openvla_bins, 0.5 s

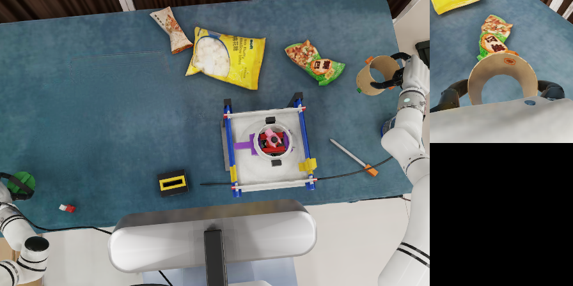R 470 -199 1029, -50 -25 83, 60 -79 12, 87, tips -2 80 137, -11 156 146, -18 69 92, -34 75 80, -50 77 69. L -553 122 1045, 24 -17 95, -83 -55 11, 73, tips 1 84 133, 16 147 147, 21 69 88, 37 74 78, 53 78 69. Camera 1119, 0 -23 -97

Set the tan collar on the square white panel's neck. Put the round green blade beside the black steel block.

116 108 91 144 130 104 100 128 128 128 128 128 128 128 128 128 128 128 128 128 128 128 143 117 108 121 121 159 64 128 128 128 128 128 128 128 128 128 128 128 128 128 128 128
